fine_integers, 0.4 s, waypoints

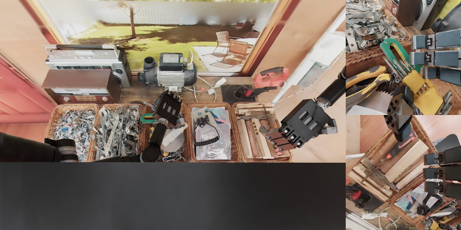R 289 -480 202, 38 -8 -92, 9 -99 12, 60, tips -113 -58 135, -121 -126 136, -96 -146 136, -73 -166 129. L 422 34 89, -3 46 -89, 95 30 13, 17, tips -110 67 130, -110 112 118, -67 107 120, -45 126 114. Base. Head 0 63. Camera 42 0 864, 45 -1 -89, 0 -100 1
28908,-48031,20159,29831,1615,5846,6032,-11278,-5838,13539,-12073,-12638,13619,-9611,-14571,13568,-7298,-16579,12867,42236,3445,8873,-16129,-22770,-5384,1709,-11004,6745,12974,-11005,11207,11807,-6701,10737,12036,-4528,12643,11382,0,0,0,4,10998

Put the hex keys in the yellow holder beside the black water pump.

28907,-48034,20159,29831,1618,5838,6003,-11282,-5910,13492,-12056,-12617,13616,-9667,-14643,13567,-7263,-16531,12865,44111,5228,12326,-16126,-22798,-5473,1613,-11004,6745,12974,-11005,11207,11807,-6701,10737,12036,-4528,12643,11382,-2,3,-1,0,10998
